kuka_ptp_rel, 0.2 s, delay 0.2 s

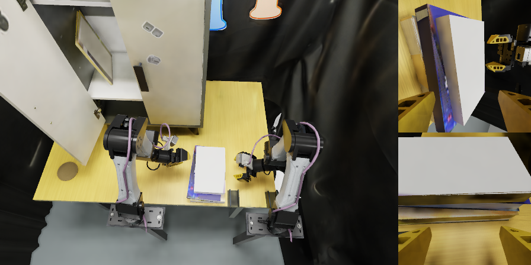R joints -3 131 39 4 -55 -91, 256 -137 105, 6 82 -57, 100 -4 5, 73. L joints -4 120 32 18 58 -15, 262 104 153, 12 -85 -51, -5 -51 86, 71. Camera -130 30 1160, 47 1 -88, 6 -100 2

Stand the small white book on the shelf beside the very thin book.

R: PTP_REL {A1 0.57, A2 1.42, A3 0.65, A4 0.20, A5 -0.02, A6 0.08}
R: GRIP(72.7)
L: PTP_REL {A1 -0.70, A2 0.76, A3 0.15, A4 0.02, A5 -0.09, A6 -0.24}
L: GRIP(71.6)
